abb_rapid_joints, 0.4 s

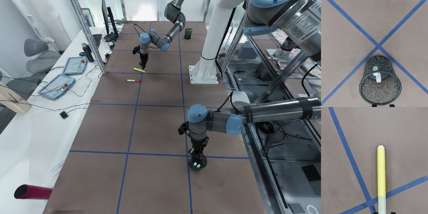R joints 35 -33 65 -83 105 87, 581 -30 67, 13 -6 -99, -40 -92 0, 20. L joints -67 -48 -117 -106 -126 27, 181 829 183, -21 23 -95, -72 -69 0, 19. Camera 380 1054 923, 2 -58 -82, -100 -3 0
T_ROB_R: MoveAbsJ [35.3,-32.8,64.7,-82.8,104.7,87.2], vmax, fine, tool0;
T_ROB_R: g_MoveTo 19.7;
T_ROB_L: MoveAbsJ [-66.5,-48.4,-117.1,-106.4,-125.5,27.1], vmax, fine, tool0;
T_ROB_L: g_MoveTo 19.4;

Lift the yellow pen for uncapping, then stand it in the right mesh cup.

T_ROB_R: MoveAbsJ [32.7,-33.5,64.6,-81.3,93.0,89.3], vmax, fine, tool0;
T_ROB_R: g_MoveTo 35.9;
T_ROB_L: MoveAbsJ [-63.9,-47.9,-118.3,-110.3,-126.5,22.5], vmax, fine, tool0;
T_ROB_L: g_MoveTo 34.4;
